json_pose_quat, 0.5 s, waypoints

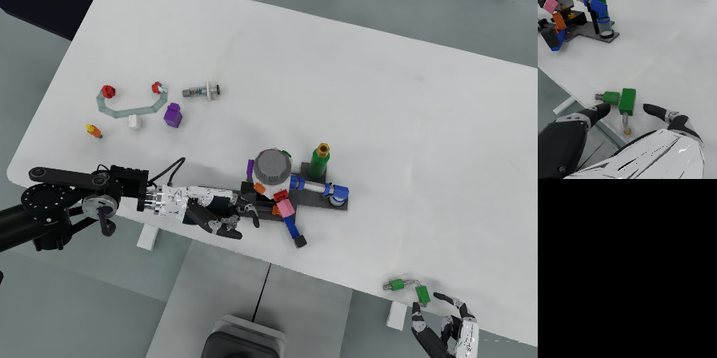R 312 -287 49, 60 65 -47, 70 -71 -8, 36, tips -1 99 197, -1 166 206, -11 117 143, -31 122 144, -48 129 144. L 308 57 135, -17 -92 36, 67 -38 -64, 39, tips 26 97 198, 28 166 208, 31 119 145, 50 121 142, 66 128 140. Camera 241 -21 760, 25 12 -96, 36 -93 -2
{"right": {"position": [0.312, -0.287, 0.049], "rotation": [0.228, -0.801, -0.307, -0.460], "gripper": 0.036, "thumb": [-0.001, 0.099, 0.197], "index": [-0.001, 0.166, 0.206], "middle": [-0.011, 0.117, 0.143], "ring": [-0.031, 0.122, 0.144], "little": [-0.048, 0.129, 0.144]}, "left": {"position": [0.308, 0.057, 0.135], "rotation": [0.255, 0.268, 0.497, -0.785], "gripper": 0.039, "thumb": [0.026, 0.097, 0.198], "index": [0.028, 0.166, 0.208], "middle": [0.031, 0.119, 0.145], "ring": [0.050, 0.121, 0.142], "little": [0.066, 0.128, 0.140]}}

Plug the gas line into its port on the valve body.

{"right": {"position": [0.321, -0.279, 0.043], "rotation": [0.229, -0.798, -0.311, -0.462], "gripper": 0.016, "thumb": [-0.001, 0.106, 0.196], "index": [-0.002, 0.159, 0.204]}, "left": {"gripper": 0.044, "index": [0.028, 0.165, 0.207], "ring": [0.049, 0.121, 0.142]}}
